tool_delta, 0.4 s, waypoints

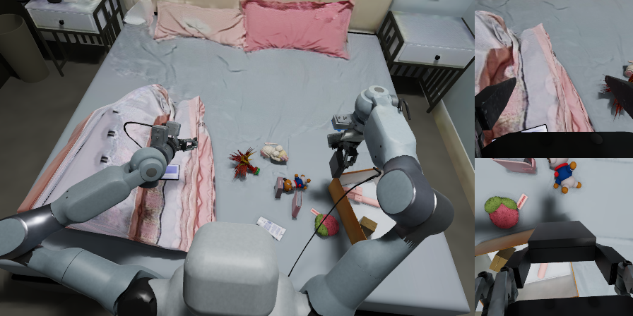R 399 886 595, 0 100 0, -1 0 100, 70. L -179 829 664, 15 57 81, 98 1 -19, 101. Camera 1115, 2 83 56, 100 -2 0

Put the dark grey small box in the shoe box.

R431417491501500490459
